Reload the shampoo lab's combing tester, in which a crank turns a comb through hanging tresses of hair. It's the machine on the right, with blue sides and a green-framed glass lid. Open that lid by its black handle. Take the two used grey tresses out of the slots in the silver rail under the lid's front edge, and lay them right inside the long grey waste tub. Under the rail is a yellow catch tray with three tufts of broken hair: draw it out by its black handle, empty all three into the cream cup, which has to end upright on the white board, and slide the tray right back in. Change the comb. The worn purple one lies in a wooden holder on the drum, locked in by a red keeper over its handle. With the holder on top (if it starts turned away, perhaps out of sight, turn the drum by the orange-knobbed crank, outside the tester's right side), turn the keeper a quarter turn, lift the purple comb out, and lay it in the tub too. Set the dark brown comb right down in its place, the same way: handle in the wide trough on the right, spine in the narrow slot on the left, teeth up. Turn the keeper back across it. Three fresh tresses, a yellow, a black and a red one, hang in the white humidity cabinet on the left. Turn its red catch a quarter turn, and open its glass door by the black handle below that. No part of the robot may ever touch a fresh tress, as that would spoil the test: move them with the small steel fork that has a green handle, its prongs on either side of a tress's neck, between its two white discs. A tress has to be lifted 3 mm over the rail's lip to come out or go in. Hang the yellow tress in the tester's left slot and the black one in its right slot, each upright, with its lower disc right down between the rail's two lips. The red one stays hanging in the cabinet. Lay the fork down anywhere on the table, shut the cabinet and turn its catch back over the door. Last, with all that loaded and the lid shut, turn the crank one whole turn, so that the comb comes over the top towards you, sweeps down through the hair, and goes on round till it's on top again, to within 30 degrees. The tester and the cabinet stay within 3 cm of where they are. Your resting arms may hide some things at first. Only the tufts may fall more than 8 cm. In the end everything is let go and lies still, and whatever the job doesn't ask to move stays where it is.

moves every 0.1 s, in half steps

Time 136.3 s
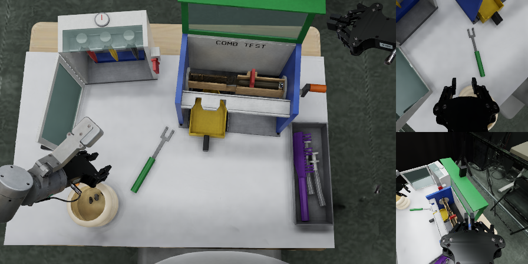C578 R559661334427549548554499584004e639637230 L451729283537587533574494434035e384639202

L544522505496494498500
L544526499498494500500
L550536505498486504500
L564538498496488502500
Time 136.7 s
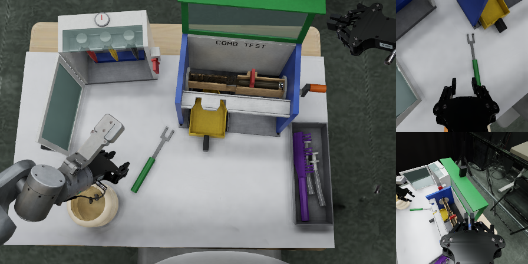C578 R559661334427549548554499584004e639637230 L460734285532588535580494441035e384648211

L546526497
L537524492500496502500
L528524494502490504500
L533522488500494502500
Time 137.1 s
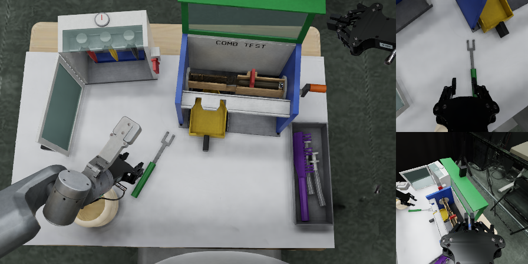C578 R559661334427549548554499584004e639637230 L466739285528588538584497446035e386656218

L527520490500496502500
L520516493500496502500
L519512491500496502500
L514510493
